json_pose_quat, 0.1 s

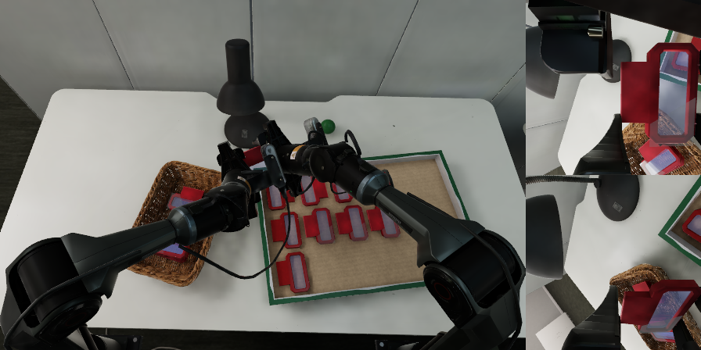R 393 -9 209, 43 50 -75, -67 -38 -64, 79. L 365 45 203, 69 -2 -72, -68 -36 -64, 70. Camera 0 0 889, 46 0 -89, 2 -100 1
{"right": {"position": [0.393, -0.009, 0.209], "rotation": [0.347, -0.826, 0.437, -0.080], "gripper": 0.079}, "left": {"position": [0.365, 0.045, 0.203], "rotation": [0.204, -0.763, 0.529, -0.311], "gripper": 0.070}}

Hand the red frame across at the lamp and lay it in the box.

{"right": {"position": [0.393, -0.009, 0.206], "rotation": [0.347, -0.826, 0.438, -0.077], "gripper": 0.062}, "left": {"position": [0.365, 0.045, 0.204], "rotation": [0.204, -0.763, 0.529, -0.310], "gripper": 0.060}}
